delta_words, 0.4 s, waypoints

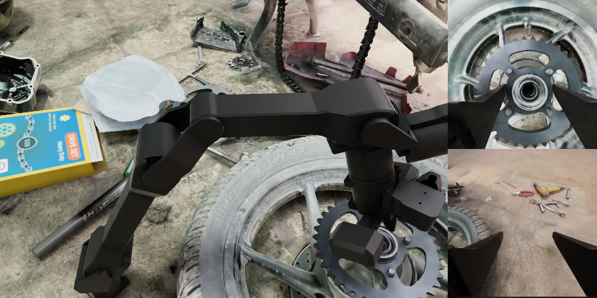R 619 420 104, 46 66 60, 79 2 -62, 86. L 233 523 315, 29 93 -23, -60 -1 -80, 74. Camera 695, 0 71 70, 100 1 0

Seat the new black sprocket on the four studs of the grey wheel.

R right 0 L down 3 tipaway 0 close 41
